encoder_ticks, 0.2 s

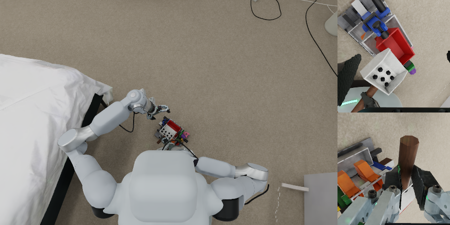R joints -40 49 -43 125 -61 -39 -47, 318 33 251, 53 41 -74, 62 41 67, 16. L joints 4 -51 34 -97 -159 24 -71, 448 26 311, 2 -43 -90, 29 -86 42, 101. Camera 43 -14 1495, 34 0 -94, 1 -100 0
1592,2611,1557,3476,1352,1599,1510,16,2098,1462,2433,941,235,2324,1235,101

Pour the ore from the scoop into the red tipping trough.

1592,2611,1558,3476,1351,1599,1509,0,2098,1462,2433,941,235,2324,1235,101
